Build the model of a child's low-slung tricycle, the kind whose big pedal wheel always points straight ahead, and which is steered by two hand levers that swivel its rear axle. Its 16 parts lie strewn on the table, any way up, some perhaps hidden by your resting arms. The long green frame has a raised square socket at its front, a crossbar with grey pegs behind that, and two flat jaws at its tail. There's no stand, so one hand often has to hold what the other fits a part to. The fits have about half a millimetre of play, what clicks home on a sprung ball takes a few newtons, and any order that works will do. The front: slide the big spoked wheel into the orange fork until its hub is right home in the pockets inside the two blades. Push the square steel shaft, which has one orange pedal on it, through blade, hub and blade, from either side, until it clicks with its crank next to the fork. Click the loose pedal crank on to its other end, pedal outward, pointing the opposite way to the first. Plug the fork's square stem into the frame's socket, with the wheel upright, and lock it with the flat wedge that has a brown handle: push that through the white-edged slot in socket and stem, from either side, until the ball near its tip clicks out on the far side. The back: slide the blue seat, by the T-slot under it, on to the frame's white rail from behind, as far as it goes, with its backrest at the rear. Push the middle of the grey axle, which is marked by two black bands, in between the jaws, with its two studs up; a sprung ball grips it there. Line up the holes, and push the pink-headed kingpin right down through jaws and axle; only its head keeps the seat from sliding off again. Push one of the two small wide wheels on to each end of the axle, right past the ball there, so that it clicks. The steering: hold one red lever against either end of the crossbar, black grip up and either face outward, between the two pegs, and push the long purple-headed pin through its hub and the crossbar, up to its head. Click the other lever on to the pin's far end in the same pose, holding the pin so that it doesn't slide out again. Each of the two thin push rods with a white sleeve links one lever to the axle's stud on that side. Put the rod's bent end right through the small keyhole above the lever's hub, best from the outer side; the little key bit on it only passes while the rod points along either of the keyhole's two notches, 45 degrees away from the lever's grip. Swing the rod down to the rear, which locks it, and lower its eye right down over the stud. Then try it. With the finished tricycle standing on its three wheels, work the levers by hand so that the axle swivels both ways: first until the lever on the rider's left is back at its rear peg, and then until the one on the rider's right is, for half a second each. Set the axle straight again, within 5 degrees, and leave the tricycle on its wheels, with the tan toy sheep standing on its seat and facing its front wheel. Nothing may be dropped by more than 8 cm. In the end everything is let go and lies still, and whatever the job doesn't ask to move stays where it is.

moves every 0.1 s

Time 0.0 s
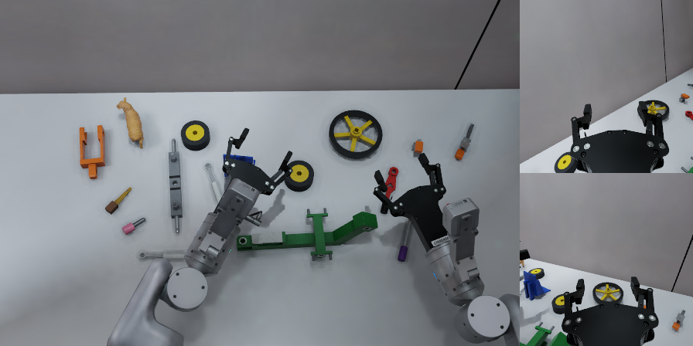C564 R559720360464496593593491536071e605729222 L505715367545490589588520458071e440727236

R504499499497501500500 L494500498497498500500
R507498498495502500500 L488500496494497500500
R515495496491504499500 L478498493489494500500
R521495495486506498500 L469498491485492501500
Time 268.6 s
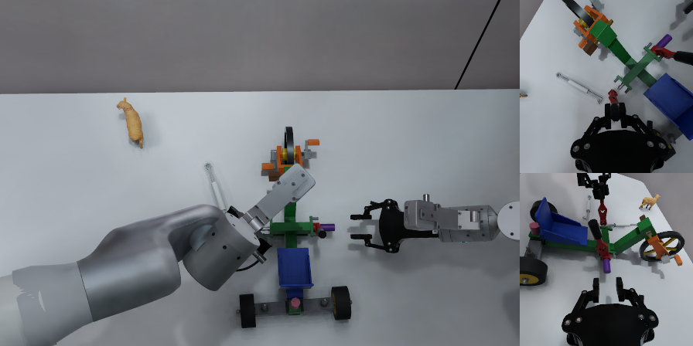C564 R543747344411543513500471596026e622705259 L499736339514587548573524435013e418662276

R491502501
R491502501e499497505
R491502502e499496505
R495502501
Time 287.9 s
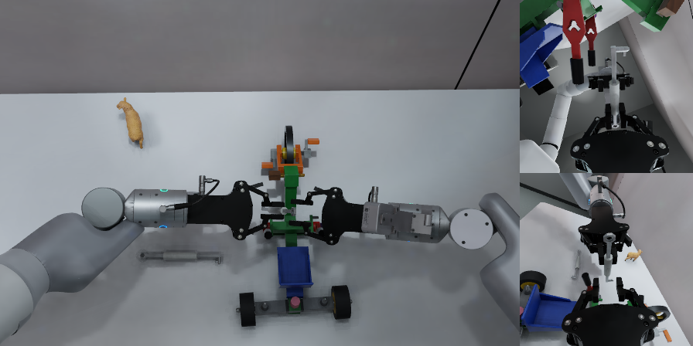C564 R516724341403518517508459591026e618707261 L510716337599514503503458591011e416666274

L503499497502504499490
L502501499
L501502499
L501501499
L501501499
L502501499
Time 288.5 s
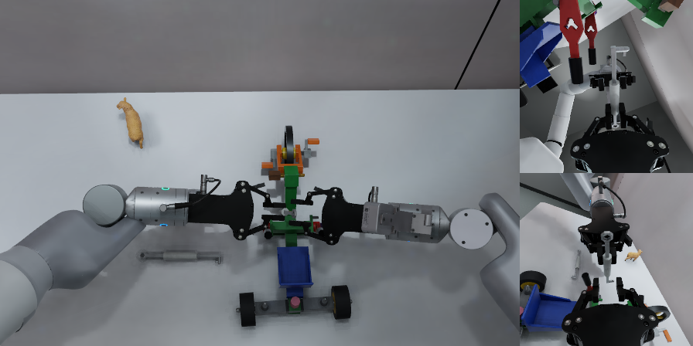C564 R516724341403518517508459591026e618707261 L511716337599513501505457590011e417666275

hold
hold
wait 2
R494501502500499500500
R488502503
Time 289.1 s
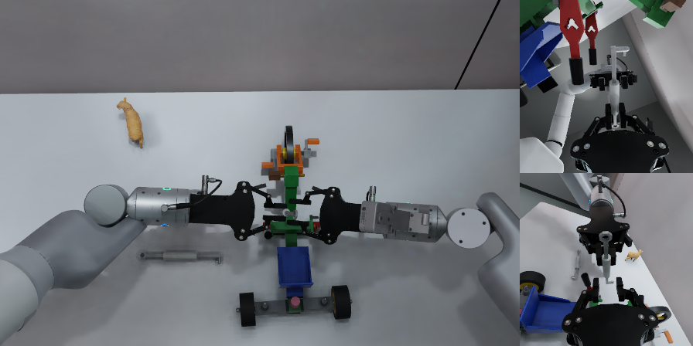C564 R514725342403518516508459591026e617708261 L511716337599513501505457590011e417666275

R491500501501498500500
R493500501
R493501502
R491501501
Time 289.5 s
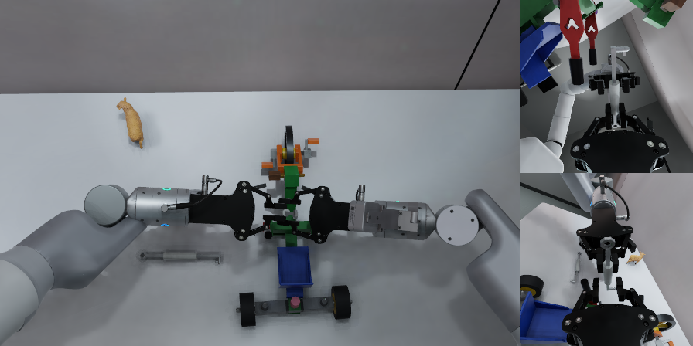C564 R510725342403518515506458591026e614708263 L511716337599513501505457590011e417666275

R493501502
R496500502
R496500502
R495500502
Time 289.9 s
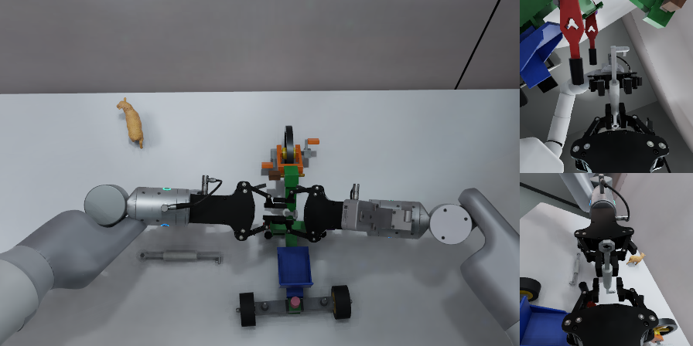C564 R509726343403518515506458591026e613708264 L511716337599513501505457590011e417666275

R495500501500499499479
R497500501500499499479
R498500500500500500482
R499500500500500500489
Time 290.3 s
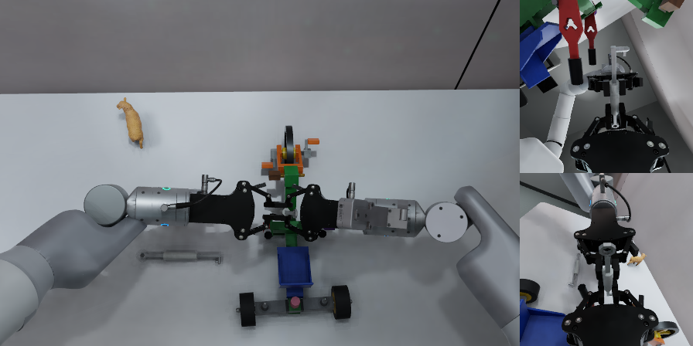C564 R507726343403519515506458591011e612708265 L511716337599513501505457590011e417666275

R500500500500500500489
R500500500500500500489
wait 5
L499500499500500500514
L498500499500500500509
L498499500500500500506
L497499502
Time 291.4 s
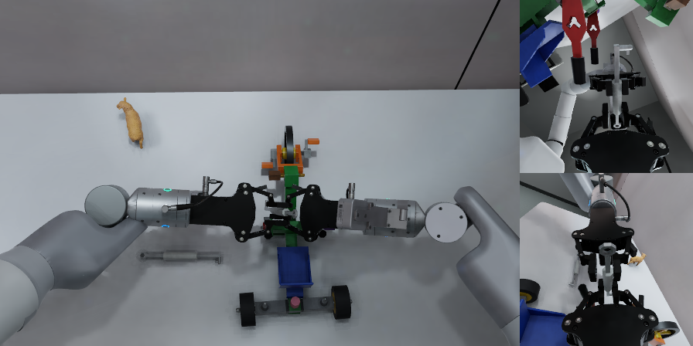C564 R507726343403519514506458591011e612708265 L511716336599513500506457590020e417666275

L498500502
L498500502
L498499502
L498500502
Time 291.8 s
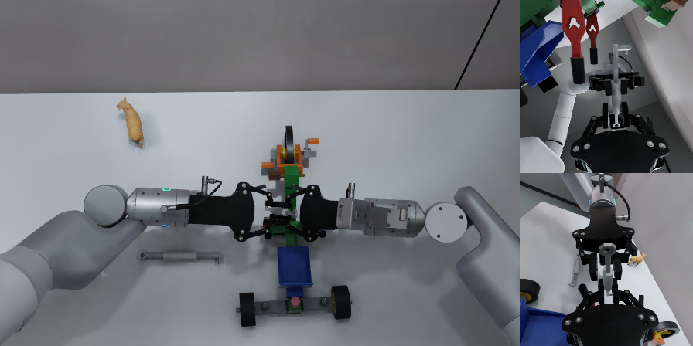C564 R507726343403519514506458591011e612708265 L511716337599513500505457590020e417666275

hold
hold
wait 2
L496499500
R500500500 L493499500
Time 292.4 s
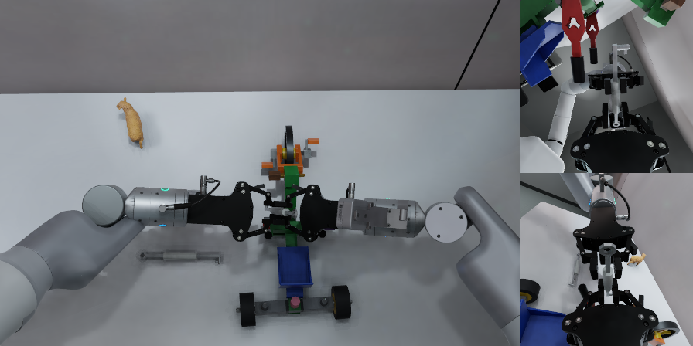C564 R507726343403519514506458591011e612708265 L510716337599513500505457590020e417666275

R499500500 L485498501
L480497501
L477498502
L477499501
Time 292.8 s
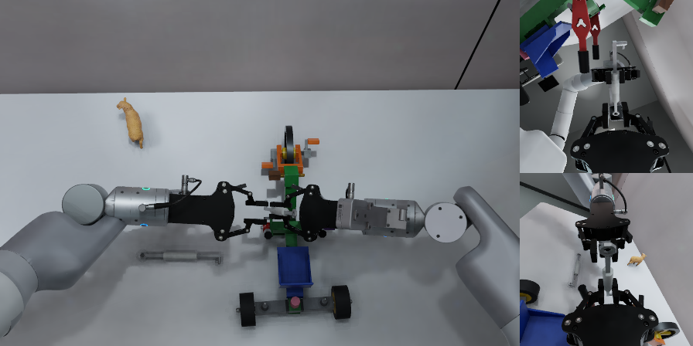C564 R507726343403518515506458591011e612708265 L502715336599513500506457590020e414667272

R500500499 L483501501e493507492
L488504501e495509494
R506499499502498498490 L494503501
R513499498503497495490 L497502501
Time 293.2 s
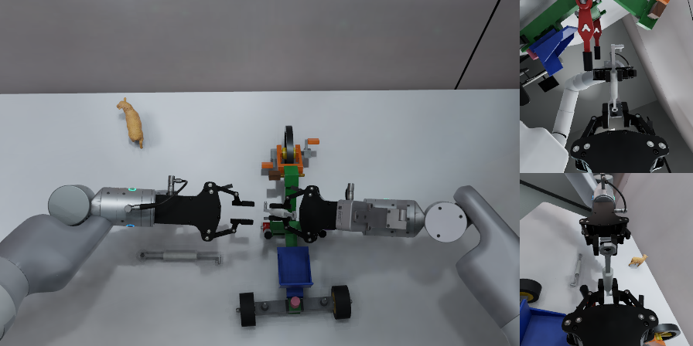C564 R508726342403520513503457590011e613708265 L498716337599513501505457590020e413668271

R527498498506495490490
R536497497508492487490
R524496500505496493490
R521497500505496492490
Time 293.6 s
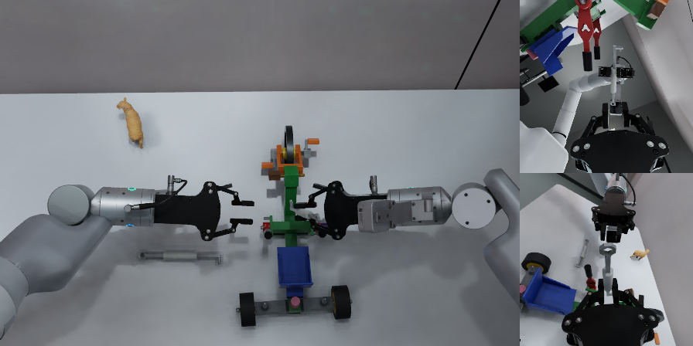C564 R517725342405530508492451587011e617703266 L498716337599513501505457590020e413669271

R527500496508492488490
R532497498510491486490
R529499498509492486490 Le498505497
R525500497509492486490 Le498506496
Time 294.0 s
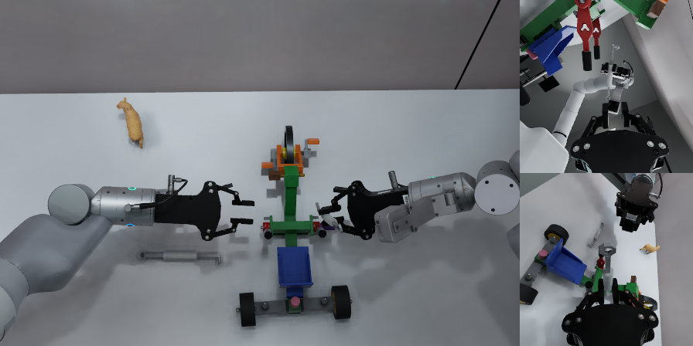C564 R528725340413549501469444577011e622695268 L498716337599513501505457590020e413669270

R524501497509492486490
R522501497509491486490e511475506
R521502497509491487490e511472506
R519503496509491486490
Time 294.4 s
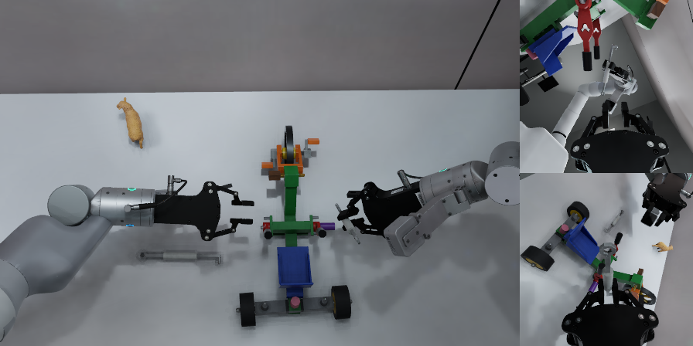C564 R536727338424565497449443564011e625687271 L498716337599513501505457590020e412670270

R518504496508492485490
R515504496508491486490
R514504496509491487490e506477504
R512506496509491486490e506474504
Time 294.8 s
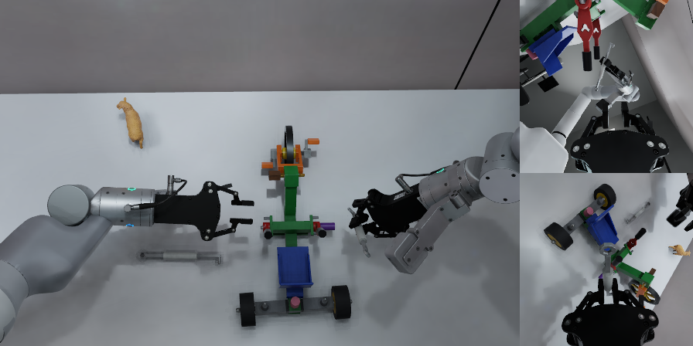C564 R541729336439579497430448549011e626681273 L498716337599513501505457590020e412670270

R512507496509491485490
R508506495509491486490
R506507495508491487490
R502508495508491487490e498479507
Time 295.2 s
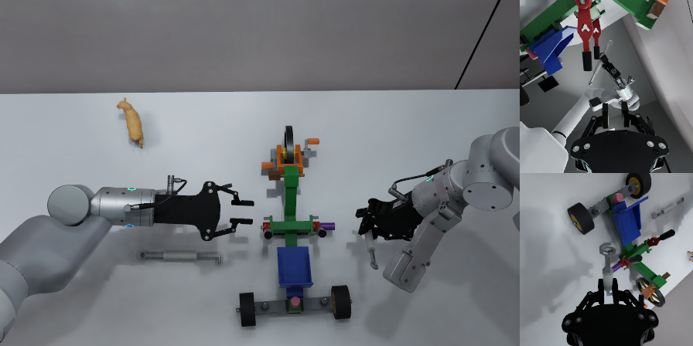C564 R545732335457590502416458534011e626675274 L498716337599513501505457590020e412670270

R499508494508491486490e497475509
R499508495509490485490 Le498505497
R497510495509490486490 Le498505497
R493512494508490487490
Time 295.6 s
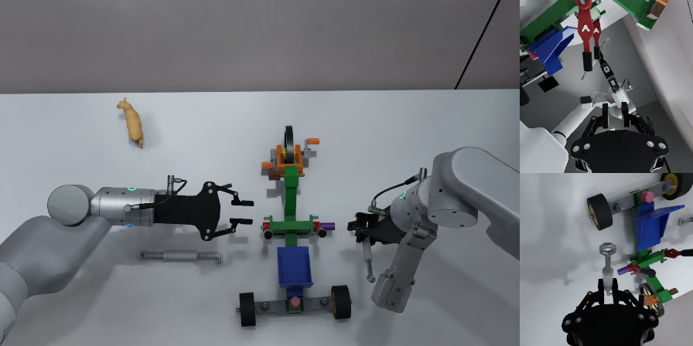C564 R545737334475596510405474517011e623669278 L498716337599513501505457590020e412671269

R491512493508490487490e485481513
R487512493507491487490e481477515
R489511496507492487490
R490509496505494491490
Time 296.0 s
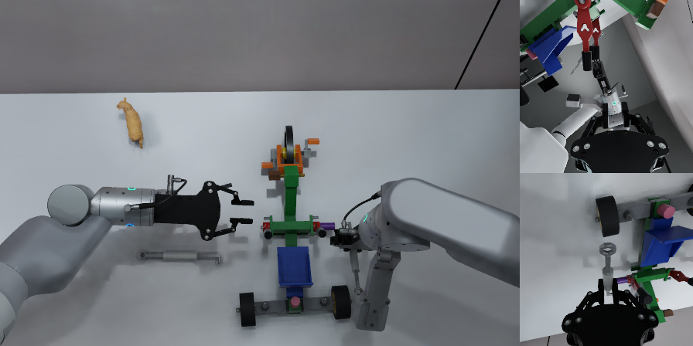C564 R540741332491598518401490504011e616663284 L498716337599513501505457590020e412671269

R491507496503496495490
R492504498502497496490e486481508
R492504498502497496490e485476508
R495501501503498496490
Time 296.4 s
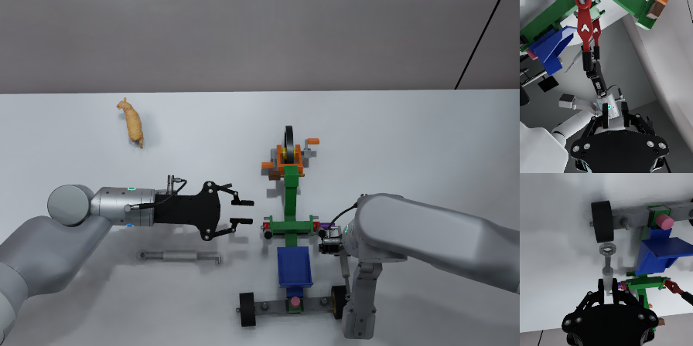C564 R537743332495598521400495500011e610659287 L498716337599513501505457590020e412671269

R496503500502499497490
R494502499
R494501499e489484504
R495500500e489481503
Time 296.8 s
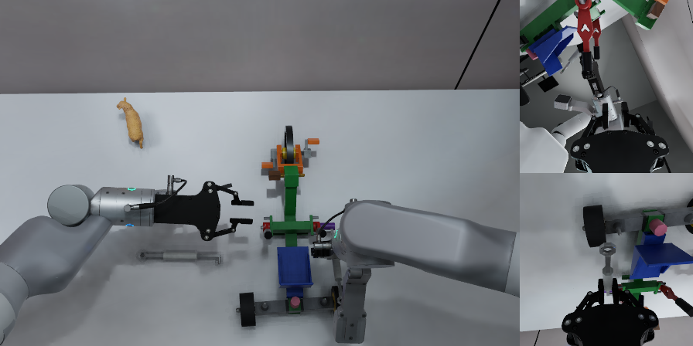C564 R534744331496597522400497499011e607656288 L498716337599513501505457590020e412671269

R500498503
hold
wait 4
R499500500
R498500500
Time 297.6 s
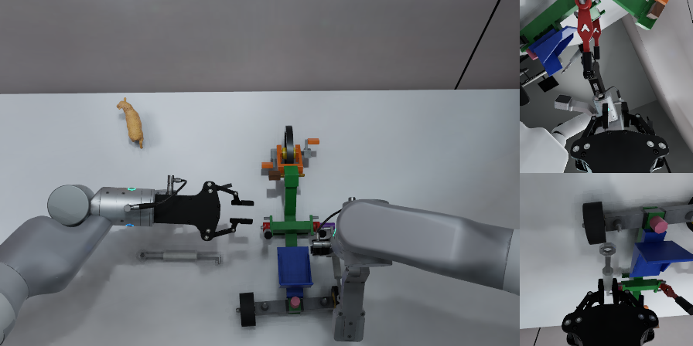C564 R534744331497597523400497499011e605653288 L498716337599513501505457590020e412671269

R498500500e493489501
R498501500e492486501
R499499502502499498490
R499500501
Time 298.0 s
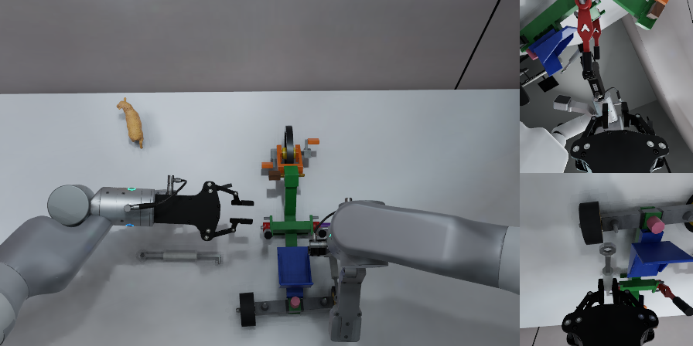C564 R532744332497597523400497498011e603650289 L498716337599513501505457590020e412671269

R498500500
R498501499
R498501500e493492501
R498500500e492490501
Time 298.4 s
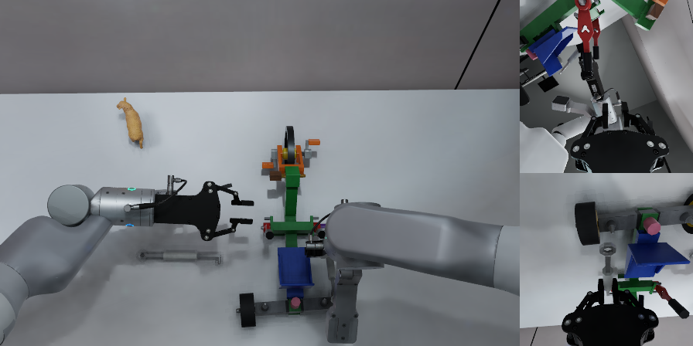C564 R531744331497597523400498498011e601649289 L498716337599513501505457590020e412671269

R498499501
R496500500
R495500500
R496500500
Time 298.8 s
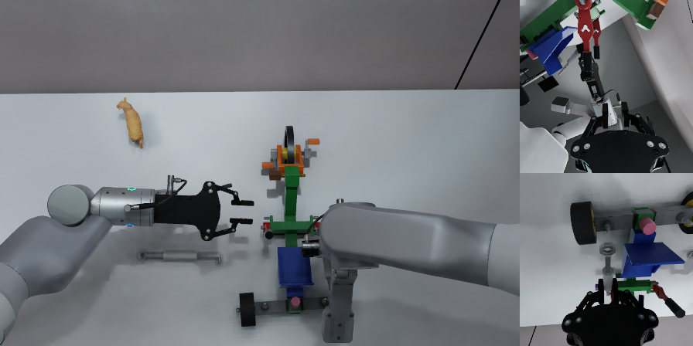C564 R530744331498597524400498498011e599647289 L498716337599513501505457590020e412671269

R497500500
Re496495500
Re497495500
hold
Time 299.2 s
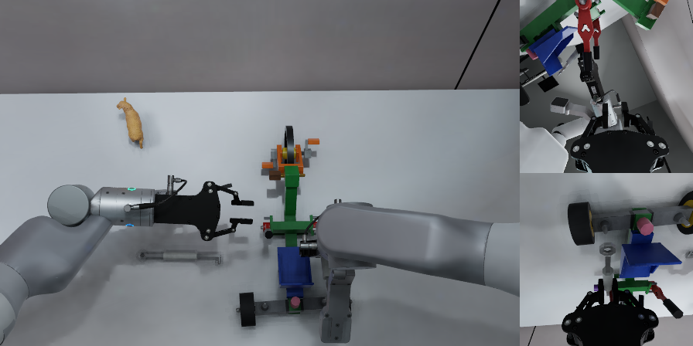C564 R529744331498597524400498498011e598646290 L498716337599513501505457590020e412671269

hold
hold
hold
R500501500503501500490
R500502500506501500490
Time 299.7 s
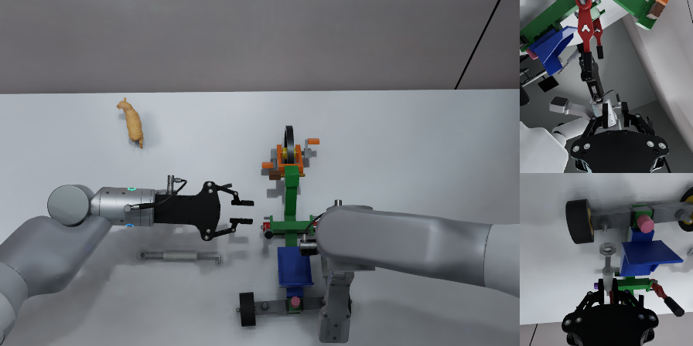C564 R529744332498596527400498499011e598646290 L498716337599513501505457590020e412671269

R500505497511499500490
R501506498515499500490
R502507496513500500490
R502506497511500500490
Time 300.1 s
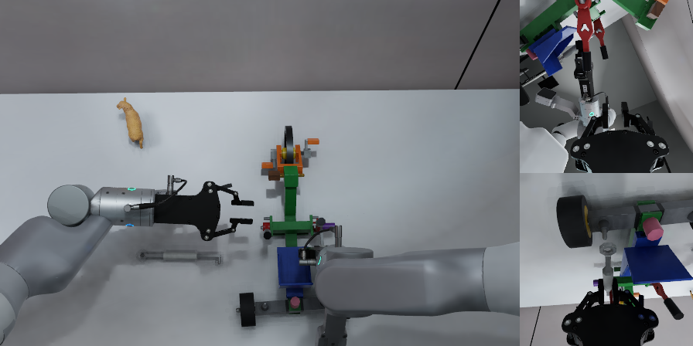C564 R529746333498589546400498499011e598646290 L498716337599513501505457590020e412671269

R501505499507499500490
R500503500503499500490
R500501502
R500501503501500500490
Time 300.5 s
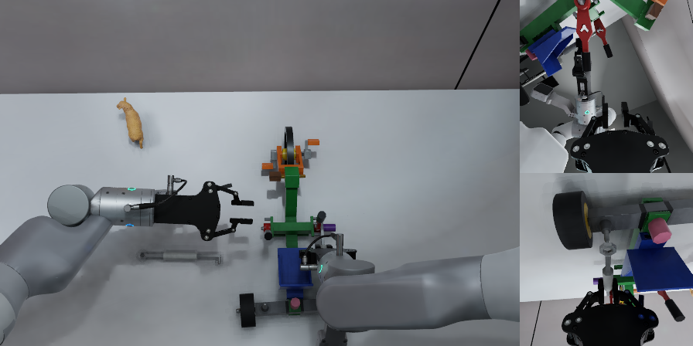C564 R529746333497586551400498499011e598647290 L498716337599513501505457590020e412671269

R500501504
R500501505502500500490
R500501505
R500501504502500500490
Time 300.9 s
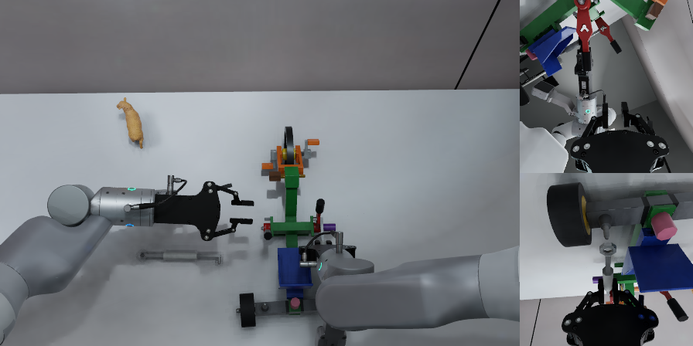C564 R529747335497585553400498499011e597647290 L498716337599513501505457590020e412671269

R500500505
R500500504
R500500504501500500490
R500501503
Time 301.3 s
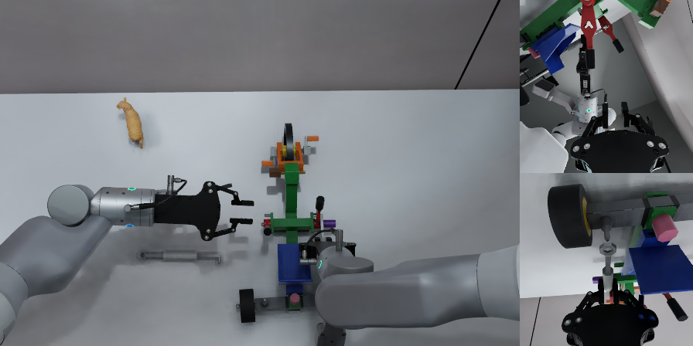C564 R529747337498584554400498499011e597647290 L498716337599513501505457590020e412671269

hold
hold
hold
hold
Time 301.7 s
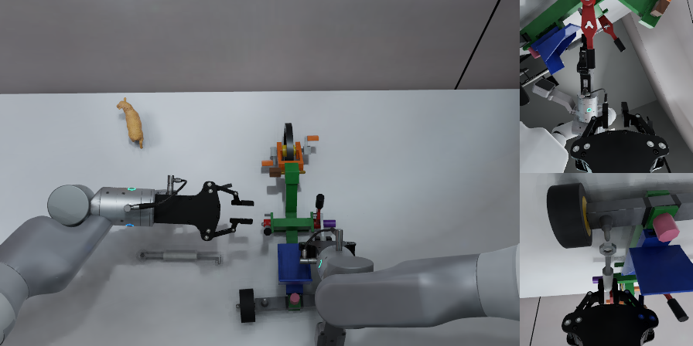C564 R529747337498584554400498499011e597647290 L498716337599513501505457590020e412671269

hold
R500501501501500498490
R500501501501501496490
R500502500502501497490
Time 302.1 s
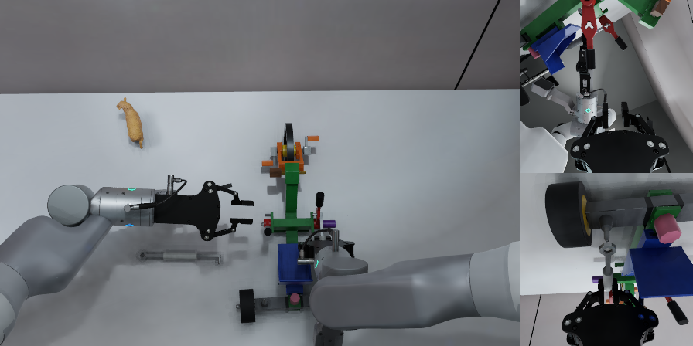C564 R529747338500583555400500499011e595647291 L498716337599513501505457590020e412671269

R500502500504501499490
R501503499506500499490
R501504497508500499490
R501504497506500499490
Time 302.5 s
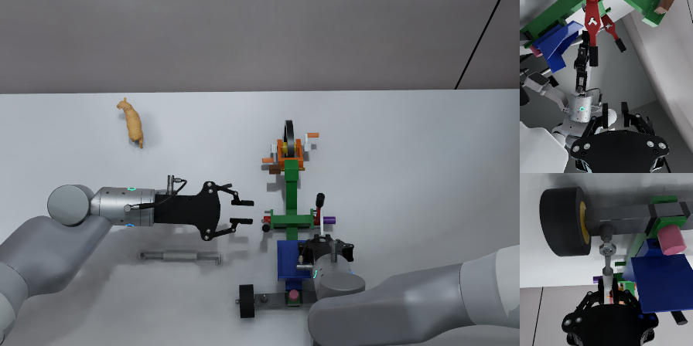C564 R529748338501578563400501500011e593648291 L498716337599513501505457590020e412671269

R500504496504499499490
R501501498
R501501497
hold
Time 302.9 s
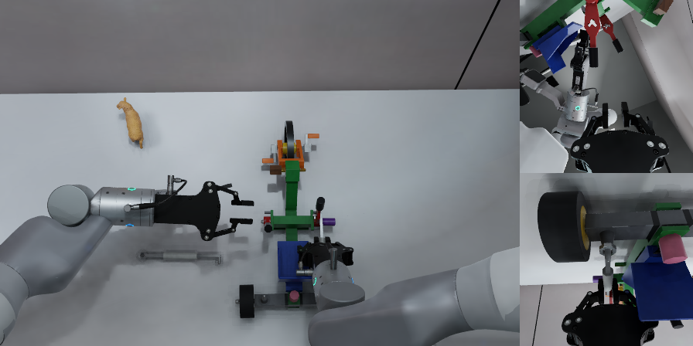C564 R529748338501576565400501500011e592649292 L498716337599513501505457590020e412671269

hold
hold
hold
hold
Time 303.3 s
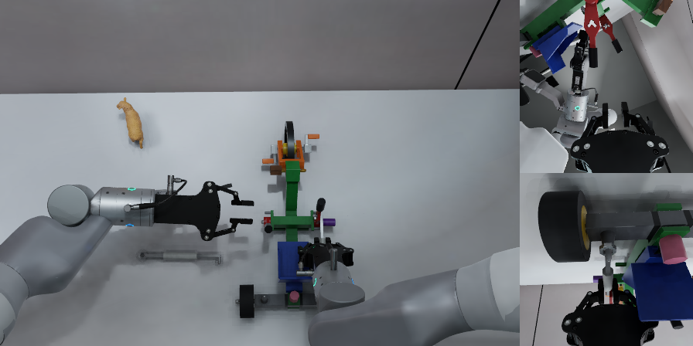C564 R529748337501576565400501500011e592649292 L498716337599513501505457590020e412671269

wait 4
R500500500500500500514
R500499499500500500509
R500495496500500500506
R500491493
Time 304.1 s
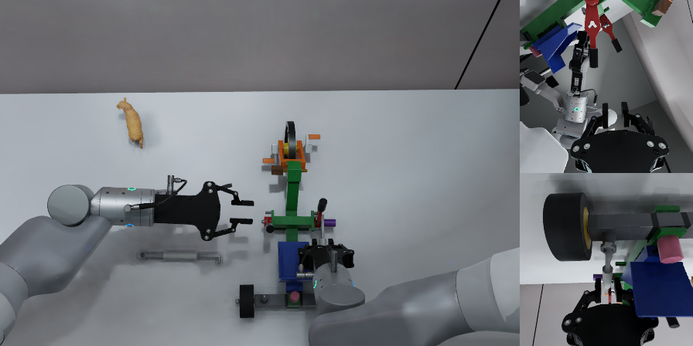C564 R529747336501576565400502499020e592648291 L498716337599513501505457590020e412671269

R500484488
R500479484
R500481487
R501486491e498483496
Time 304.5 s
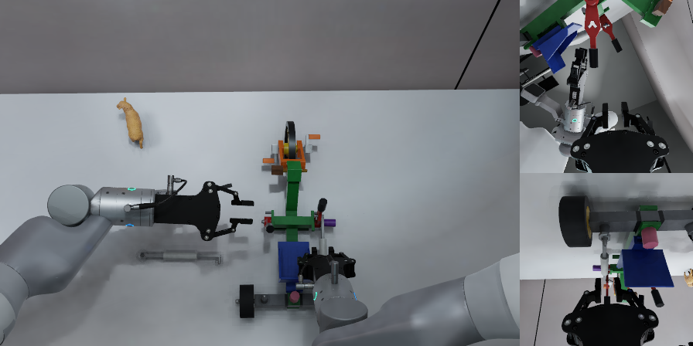C564 R529741330501576565400502499020e592643290 L498716337599513501505457590020e412671269

R502492496e496485497 L498503500499499503508
R500496500 L495507500498498506508
L489511500497497510505
L485515499496496514500
